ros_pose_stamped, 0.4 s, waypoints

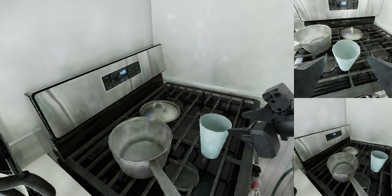R 296 -59 223, 87 -18 -46, -20 -98 -1, 86. Camera 293 332 496, 53 -69 -49, -82 -57 -7
pose: {position: {x: 0.2960, y: -0.0590, z: 0.2229}, orientation: {x: 0.850, y: -0.089, z: 0.517, w: 0.050}}
gripper: {position: 0.0860}

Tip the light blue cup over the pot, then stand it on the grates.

pose: {position: {x: 0.2973, y: -0.0594, z: 0.2102}, orientation: {x: 0.846, y: -0.088, z: 0.524, w: 0.050}}
gripper: {position: 0.0856}
